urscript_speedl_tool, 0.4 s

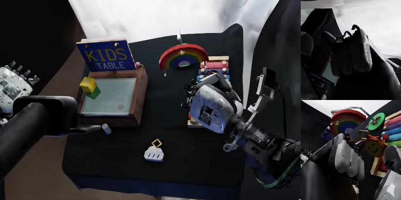R 23 604 434, 5 55 83, 85 42 -32, 43, tips 11 103 76, 12 35 81, 17 73 10, 36 72 1, 51 71 -11. L -498 583 492, 7 92 38, 59 -35 73, 18, tips 39 -93 72, 37 -48 74, 22 -73 14, 35 -72 0, 48 -70 -14. Camera 724, -18 80 57, 98 22 0

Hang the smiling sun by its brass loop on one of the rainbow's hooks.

speedl(in_tool([0.020, -0.016, 0.061, 0.39, 0.25, -0.31]), a=5) # right
rq_move(255) # right
set_thumb([0.000, 0.000, 0.000]) # right
set_index([0.000, 0.000, 0.000]) # right
set_middle([0.000, 0.000, 0.000]) # right
set_ring([0.000, 0.000, 0.000]) # right
set_little([0.000, 0.000, 0.000]) # right
speedl(in_tool([0.000, 0.000, 0.000, 0.00, 0.00, 0.00]), a=5) # left
rq_move(196) # left
set_thumb([0.000, 0.000, 0.000]) # left
set_index([0.000, 0.000, 0.000]) # left
set_middle([0.000, 0.000, 0.000]) # left
set_ring([0.000, 0.000, 0.000]) # left
set_little([0.000, 0.000, 0.000]) # left
